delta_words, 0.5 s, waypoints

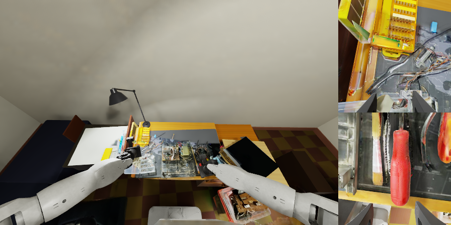R 248 923 207, -1 100 8, 98 0 19, 42. L -227 823 338, 3 77 64, 98 -14 13, 35. Base. Camera 977, 0 77 63, 100 0 0

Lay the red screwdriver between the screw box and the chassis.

R right 4 up 2 away 7 tipaway 1 open 1 L left 3 away 1 tipaway 0 open 1 B500500500
